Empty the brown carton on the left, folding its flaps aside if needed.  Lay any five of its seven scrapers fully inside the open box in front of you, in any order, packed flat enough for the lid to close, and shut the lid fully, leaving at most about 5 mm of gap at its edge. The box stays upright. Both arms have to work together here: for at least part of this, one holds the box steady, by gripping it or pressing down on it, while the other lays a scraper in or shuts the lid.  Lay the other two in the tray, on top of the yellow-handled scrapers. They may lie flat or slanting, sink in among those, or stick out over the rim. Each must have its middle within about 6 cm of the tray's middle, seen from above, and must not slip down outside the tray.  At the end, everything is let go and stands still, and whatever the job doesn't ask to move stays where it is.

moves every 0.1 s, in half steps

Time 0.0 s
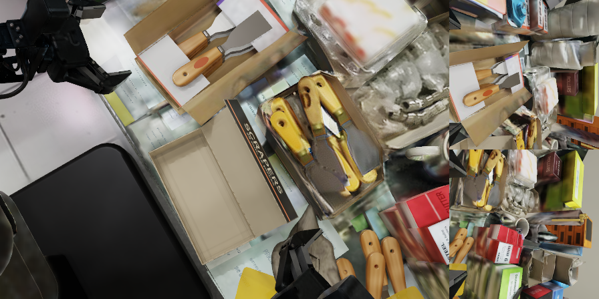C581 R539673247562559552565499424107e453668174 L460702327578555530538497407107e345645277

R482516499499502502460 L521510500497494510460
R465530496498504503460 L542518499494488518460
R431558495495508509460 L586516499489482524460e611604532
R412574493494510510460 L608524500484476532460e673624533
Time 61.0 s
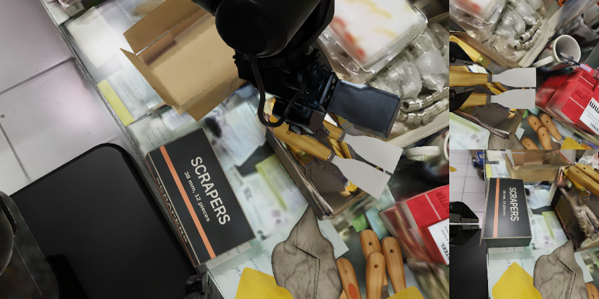C581 R489708238500579561535557426002e445646143 L533697297540591492458510410028e450632339

L441464542e453480561
L454478531e467474550
L471484530
L486492513
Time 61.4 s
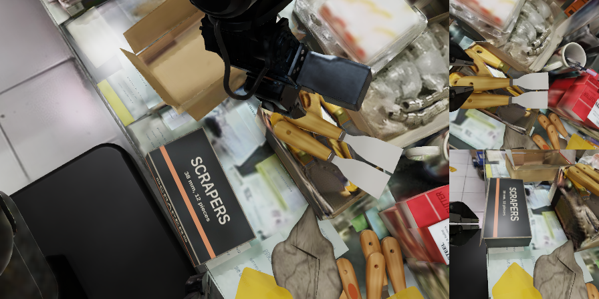C581 R489708238500579561535557426002e445646143 L525693302540591491458510410028e444630348

L494496506
hold
hold
hold
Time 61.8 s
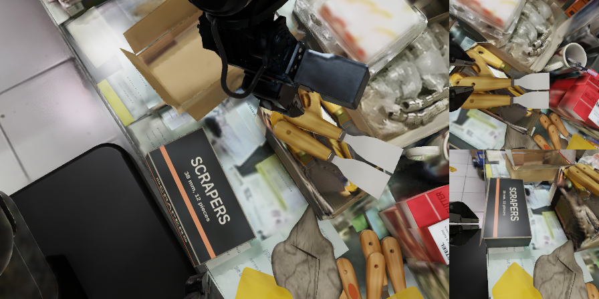C581 R489708238500579561535557426002e445646143 L524693302540591491458510410028e443629348

hold
hold
hold
hold
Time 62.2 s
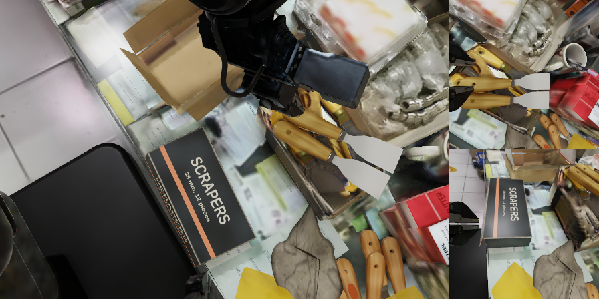C581 R489708238500579561535557426002e445646143 L524693303540591491458510410028e443629348

hold
hold
hold
hold
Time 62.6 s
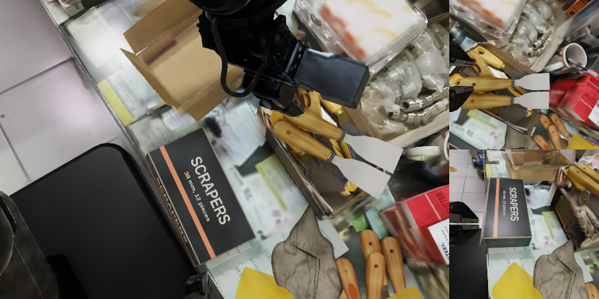C581 R489708238500579561535557426002e445646143 L524693303540591491458510410028e443629348

done
